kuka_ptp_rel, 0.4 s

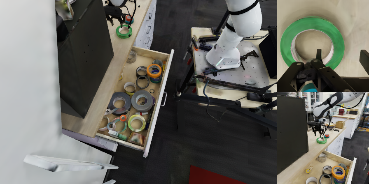R joints -9 42 -7 -82 6 125 83, 702 -179 58, 0 0 -100, 98 -18 0, 59. Camera 479 715 798, 4 -45 -89, -100 -8 0

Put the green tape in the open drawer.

PTP_REL {A1 -0.25, A2 2.71, A3 0.09, A4 1.90, A5 0.29, A6 0.85, A7 -0.20}
GRIP(59.6)
